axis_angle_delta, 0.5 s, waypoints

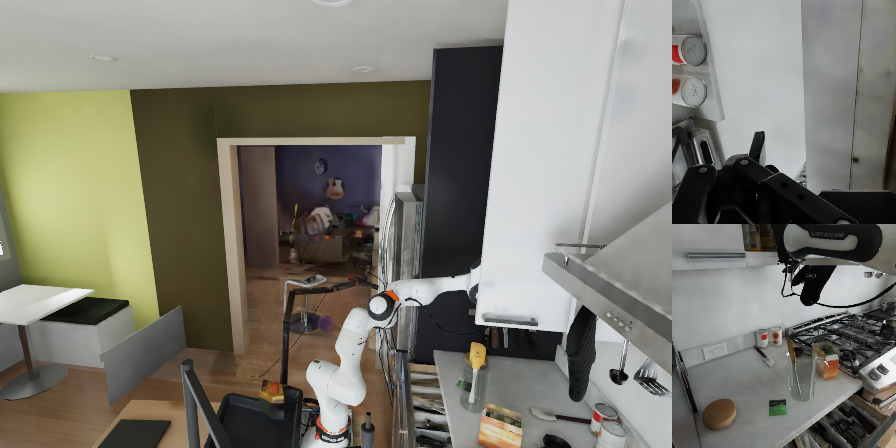R 838 31 513, 84 -21 -50, 48 -15 87, 90. Camera 20 -1106 1117, -2 97 -22, 100 2 0

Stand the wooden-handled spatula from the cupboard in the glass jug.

position: -2.6 -0.1 0.3; rotation: -0.76 -0.62 -0.20 2.4; gripper: 9.0
